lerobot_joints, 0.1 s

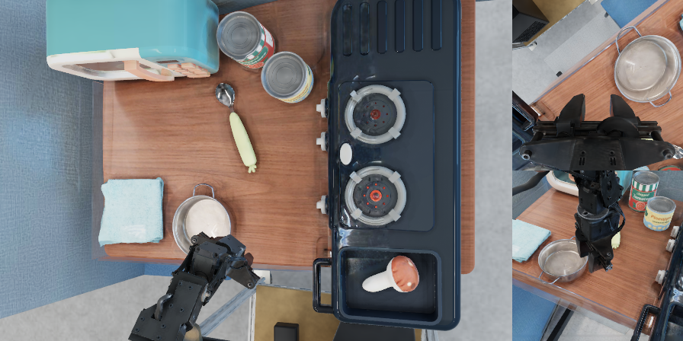R joints -9 -11 43 7 56 21, 223 -20 91, 4 3 -100, 56 83 5, 27. Camera 360 -239 746, -3 28 -96, 4 -96 -28
{"j1.pos": -9.4, "j2.pos": -10.9, "j3.pos": 42.9, "j4.pos": 6.6, "j5.pos": 55.6, "j6.pos": 20.9, "grip.pos": 52}

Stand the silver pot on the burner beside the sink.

{"j1.pos": -4.4, "j2.pos": -8.9, "j3.pos": 43.9, "j4.pos": 8.1, "j5.pos": 52.5, "j6.pos": 21.7, "grip.pos": 51}
